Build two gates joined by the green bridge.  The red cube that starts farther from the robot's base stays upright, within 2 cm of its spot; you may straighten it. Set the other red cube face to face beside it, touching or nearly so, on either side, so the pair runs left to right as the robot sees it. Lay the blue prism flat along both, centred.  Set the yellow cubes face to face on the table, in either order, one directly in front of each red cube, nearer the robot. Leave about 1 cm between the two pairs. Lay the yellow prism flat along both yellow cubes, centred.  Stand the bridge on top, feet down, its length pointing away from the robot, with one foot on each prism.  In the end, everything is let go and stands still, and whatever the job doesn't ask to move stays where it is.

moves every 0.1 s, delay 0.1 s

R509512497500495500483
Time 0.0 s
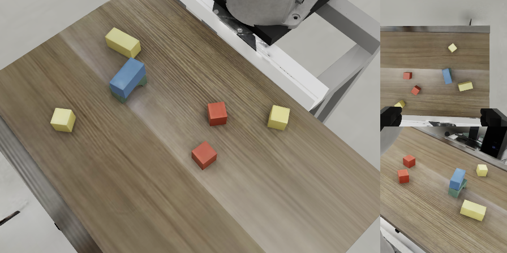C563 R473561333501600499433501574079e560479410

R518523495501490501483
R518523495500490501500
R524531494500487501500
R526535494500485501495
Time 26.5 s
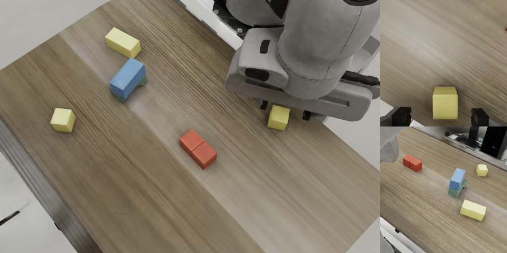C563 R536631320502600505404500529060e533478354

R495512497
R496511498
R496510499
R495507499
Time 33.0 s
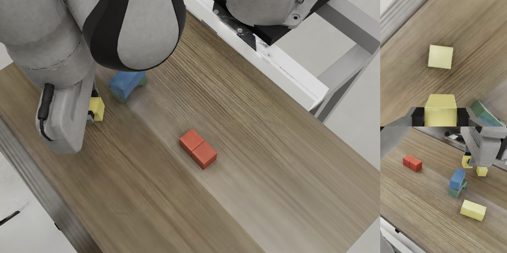C563 R458627320508600500505500600028e505482358

R484517497499508502500
R485515497499507502500
R486511496499506502500
R486510496499504501500
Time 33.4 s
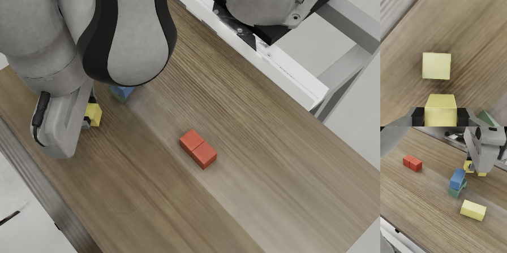C563 R456631321508600500512499599028e502485355

R487510496499503501500
R486510496
R487509497
R488507497
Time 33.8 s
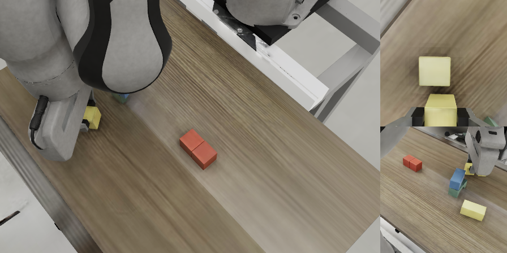C563 R455634321508600500514499599028e500486354

R489504496
R489502496
R490501496
R491501497
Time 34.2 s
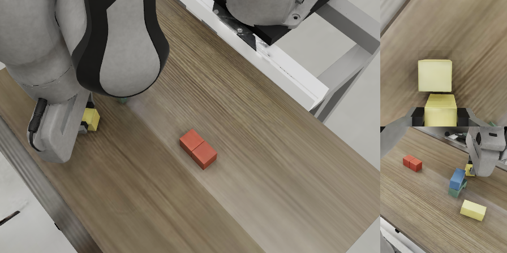C563 R454635320508600499515499599028e499487353

R494502499
R497502500
hold
hold
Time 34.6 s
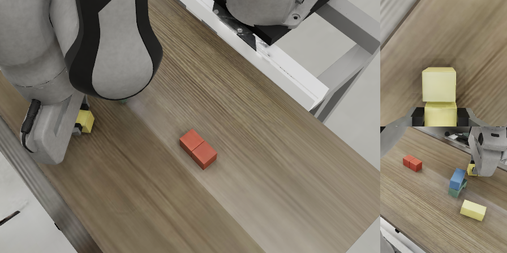C563 R452635320507600499516500599028e498488353

hold
hold
hold
hold
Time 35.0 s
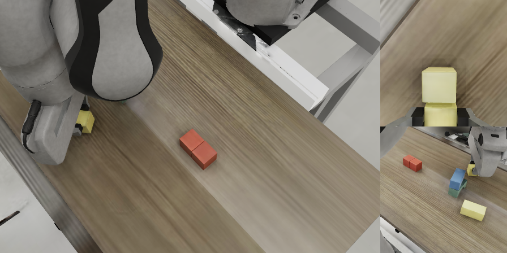C563 R452635320507600499515500599028e497488352

hold
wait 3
R500498500500500500528
R500498500500500500528
R500498500500500500520
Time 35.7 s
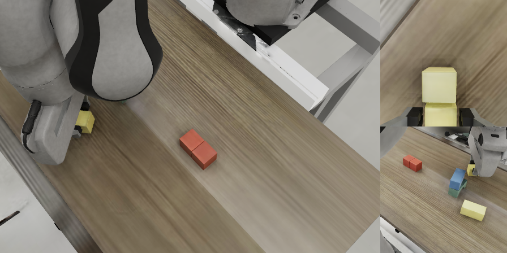C563 R452635320507600499515500599046e497488352

hold
hold
hold
hold
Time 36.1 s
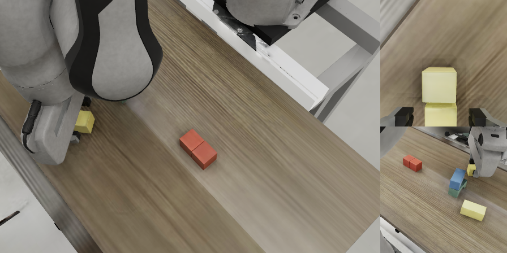C563 R452635320507600499515500599055e497488352

hold
hold
R502494501
R502489502
R499485503501496502507
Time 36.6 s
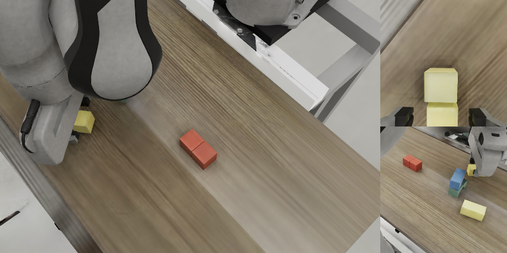C563 R452635319507600498515501599055e498488353

R497482504501491503507
R496486505502489504521
R496492505502489503517
R497498505502490503510
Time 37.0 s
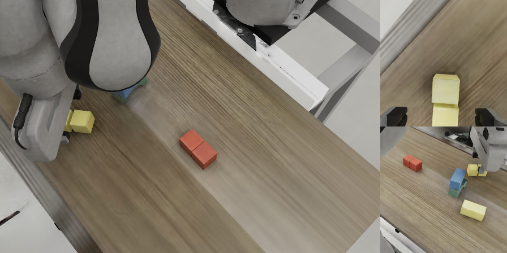C563 R449631319503600498509502600073e500486354

R498501505502492502500
R500502504502474502500
R501502503501456502500
R501502503501441502500
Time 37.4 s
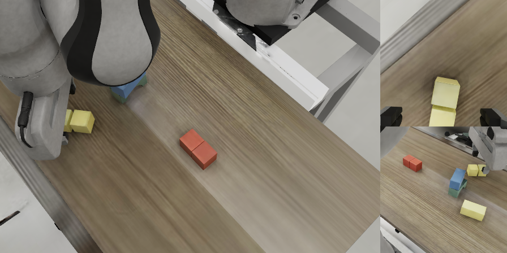C563 R448630319501600499492501600078e500486355

R501502504500435501500
R501502505500432501500
R502502504500431500500
R503501503500431500500
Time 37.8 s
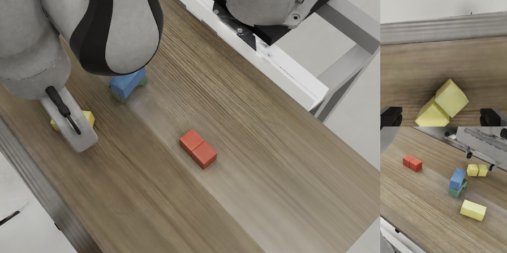C563 R448630319501600500434500575078e497486358

R503501503500430500500
R504502502500451500500
R503502503500471500500
R504502502500486500500
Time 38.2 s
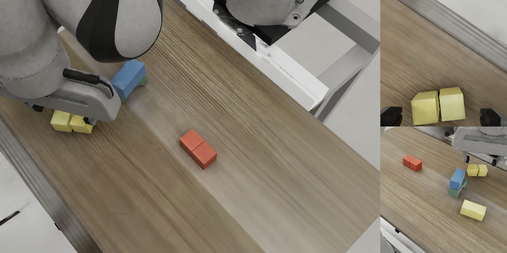C563 R448630320500600500403500524078e495486362

R505503502500493500500
R505503502500496500500
R504503502
R503502502
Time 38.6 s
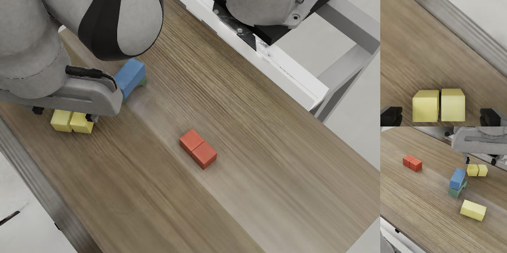C563 R448630320500600501401500516078e494486362

R501502502
hold
hold
hold
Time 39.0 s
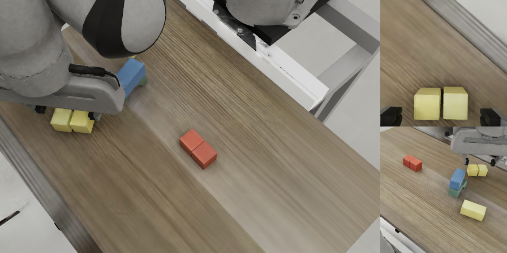C563 R449630320500600500401500515078e494486362

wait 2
R499508498
R497513497
R497515497
R496517497
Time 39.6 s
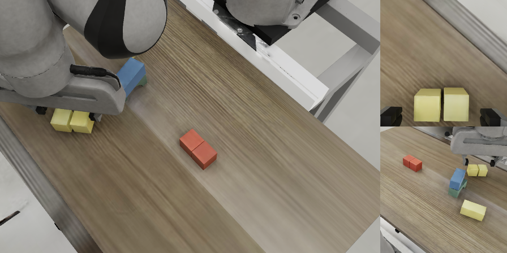C563 R449631320500600500401500514078e493486362

R495517497
R494516497
R494513497
R495512497
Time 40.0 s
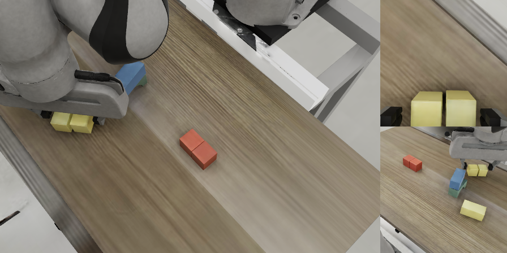C563 R450635320501600499401501514078e491488361

R496512497
R496509497
R496507497
R496505497
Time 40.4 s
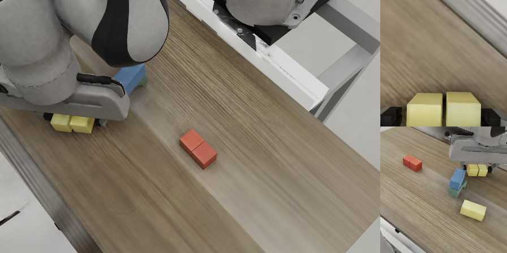C563 R450637321501600499401501514078e489490360

R496504497
R496503497
R497502497
R498501498501500500495
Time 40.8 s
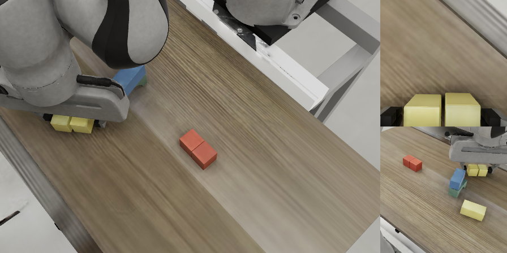C563 R449637320500600500401500515078e489490359

R499500499501500500495
hold
hold
hold
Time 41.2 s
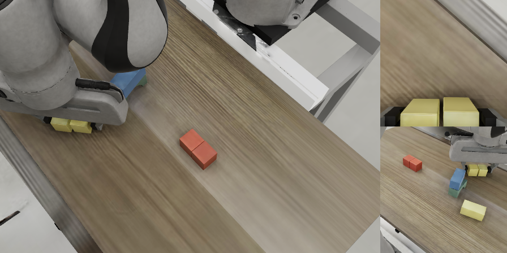C563 R449638320500600500401500515071e489491358

R500499502
R500499502
R501499502500500499495
R501499502500500499495
R501499501500500499491
R501499501500500499491
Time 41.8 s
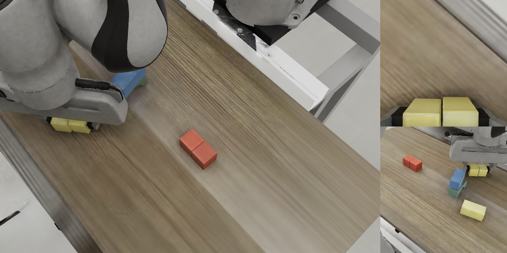C563 R449638320500600500401500515062e489491358

R501499501500500499491
R501499501500500499491
R501499501500500499495
R501499501500500499495
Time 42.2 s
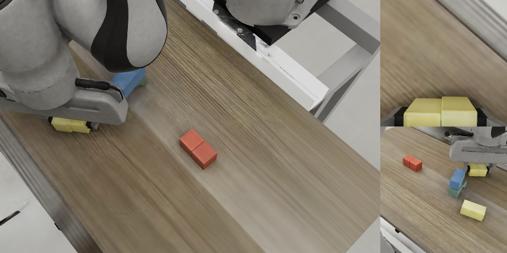C563 R449638320500600500401500515056e489491358

R501499501500500500495
R500499501500500500506
hold
hold
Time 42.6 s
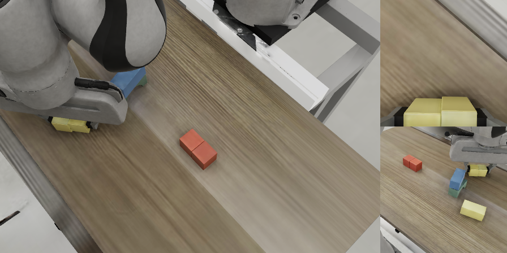C563 R449638320501600500401501515056e489491359

R501493501
R502486502
R508476501500503500500
R514467500500507501500
R528466499499511501500
R540467498499515501500
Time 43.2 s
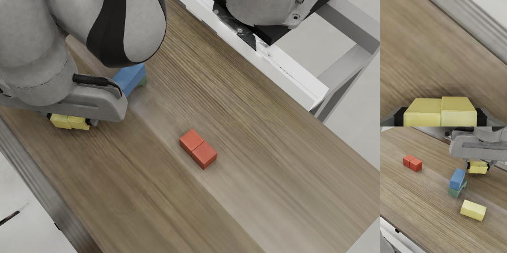C563 R450634320501600501402501518056e492488360

R547472498500516501500
R552477497500517501500
R554481496500517501500
R554483496500518501500
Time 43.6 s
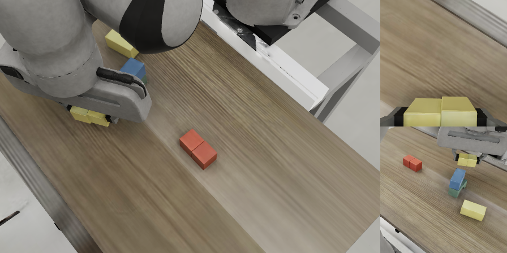C563 R461627318502600501405501531056e501482362

R540487498499513502500
R539489498499514502500
R541490497498515502500
R546491496498517502500
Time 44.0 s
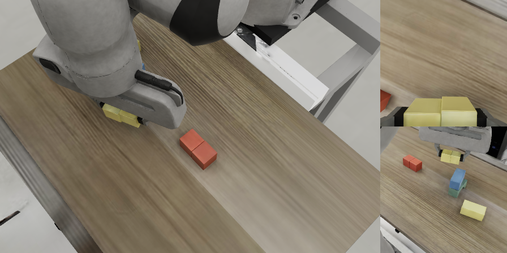C563 R474625317502600502410501543056e509479363

R537492496498513502500
R539493495497513503500
R541494495497515503500
R547496494497517503500
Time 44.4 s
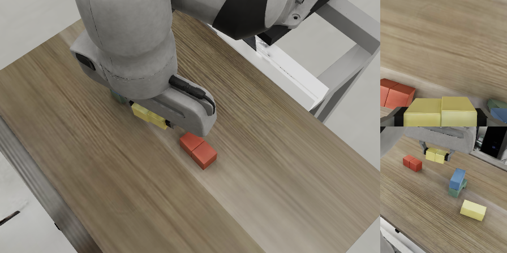C563 R485624316503600503416500554056e515477363

R537496495497513502500
R538498495496513502500
R539500495496515502500
R544503494496516502500
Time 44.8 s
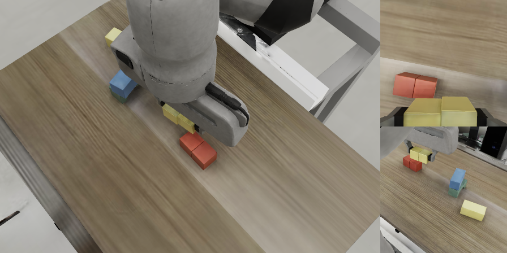C563 R496624315502600503423500564056e519476363

R536502495497513502500
R524505496497509502500
R512508497497506502500
R505511497496505502500
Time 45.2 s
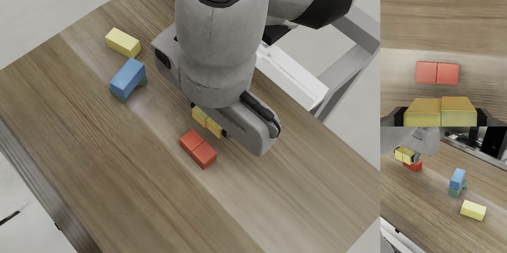C563 R507625314502600503430499572056e522476361

R505515497497504501500
R506517497497504500500
R507519496497504500500
R505520495497503500500
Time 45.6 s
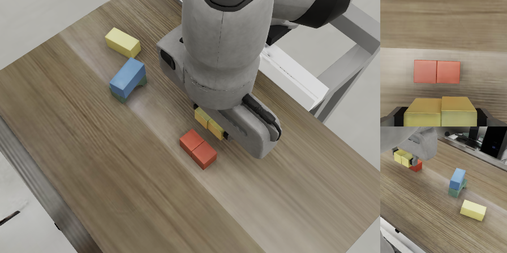C563 R507628314501600502433499574056e521478358

R503520494497502501500
R501519493
R500518492
R500515492
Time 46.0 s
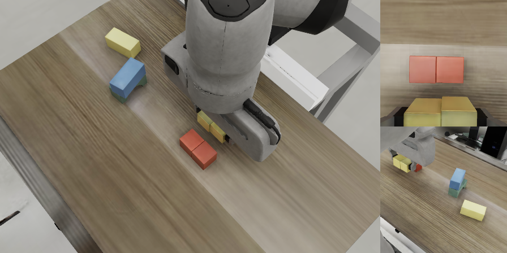C563 R508632315501600502433499575056e520480352

R500514492
R500514493
R500515493
R500512493
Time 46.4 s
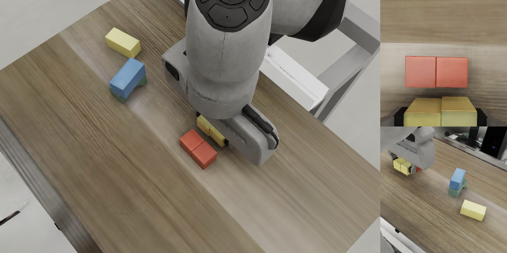C563 R508635315501600502433499575056e519482349

R500510493
R500507493
R500505493
R500504493498502501500
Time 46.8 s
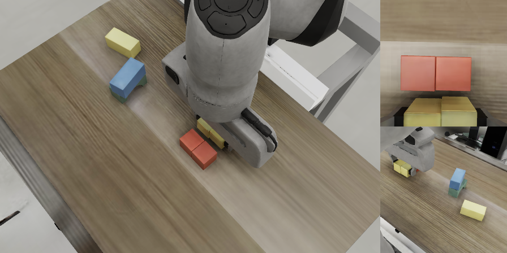C563 R508636314501600502433499575056e518484346

R500504494498502501500
R500504495
R500503497
R500502498
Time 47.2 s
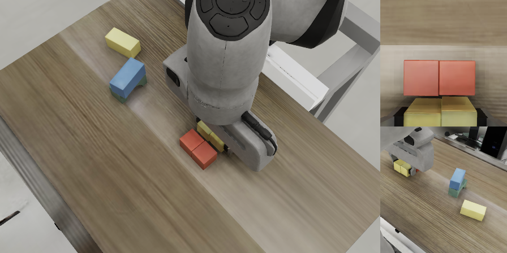C563 R508637313501600501434500576056e518484345

hold
hold
hold
hold
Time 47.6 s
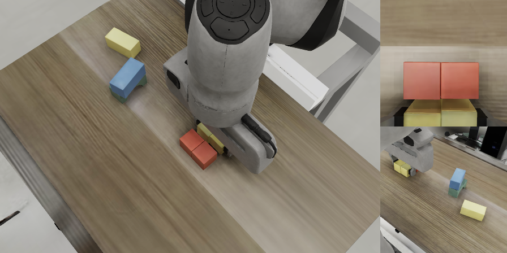C563 R508638313500600500435500576056e518485344

hold
R500499501500500500522
R500499501500500500522
R500499501500500500516
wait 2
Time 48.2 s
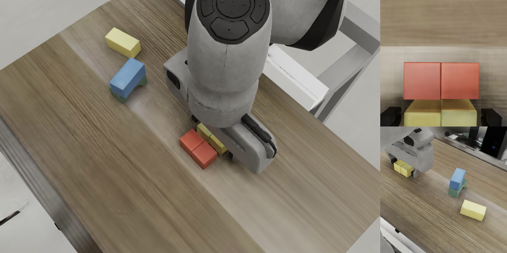C563 R508638313500600500435500576078e518485344

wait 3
R500492502
R500486503
R500475504500503500500
R500465506500507500500
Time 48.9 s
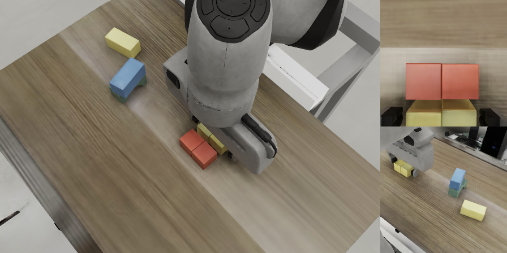C563 R508637312500600500435500576077e519484345

R495460510500514499500
R490458514500520499500
R482462519501525500500
R477467523501527500500
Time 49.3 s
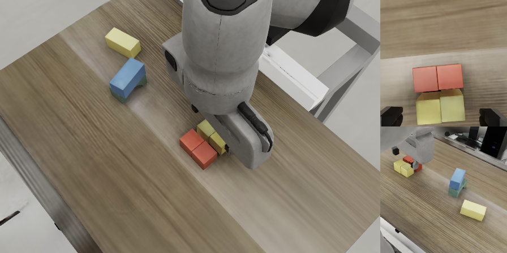C563 R506628313501600499445501584077e520478356

R475474524502528500500
R475479525502528499500
R474483525502528499500
R472486525502528499500
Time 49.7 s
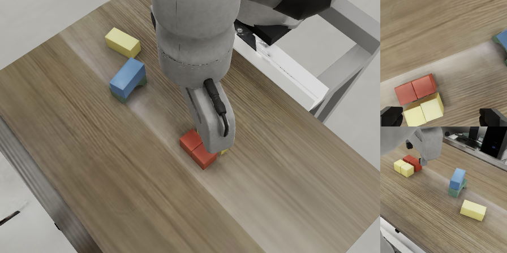C563 R498621318500600499470501595077e523474367

R471488525502528499500
R471490525501529499500
R471492525501529499500
R471494525500528499500
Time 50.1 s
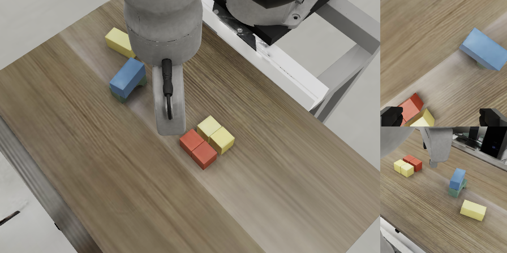C563 R489619324500600499497501600077e523473372

R471496525501528499500
R471497524501528499500
R472499522501527499500
R474500519501524499500
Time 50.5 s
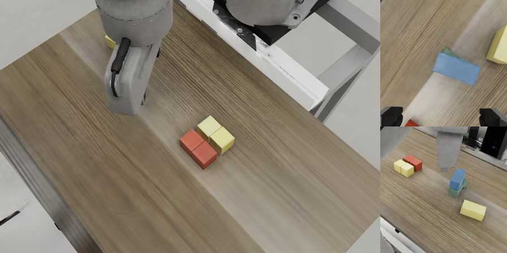C563 R481618331499600499525501597077e522473374

R478501515501520499500
R482505511501516498500
R486508508501513498500
R488511506501511498500
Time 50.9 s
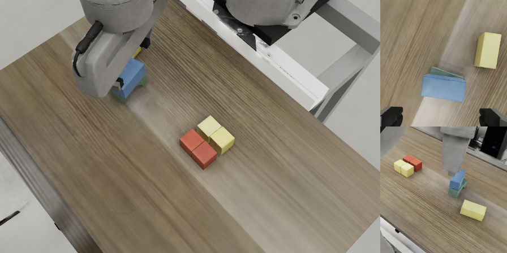C563 R475618335499600498544502590077e520473375

R490512505501510498500
R492511503501507499500
R493512501501505499500
R494512500501503499500
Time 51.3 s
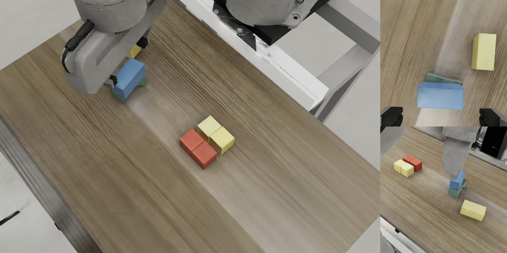C563 R473620337500600499551501586077e518474374

R495514500
R495512500
R496510500
R496507500
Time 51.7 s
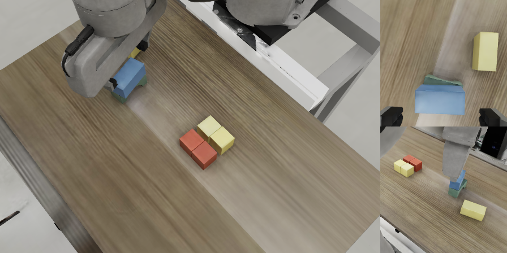C563 R473622337500600500551500586077e516474372

R496505499
R496504499
R496504499
R497504500
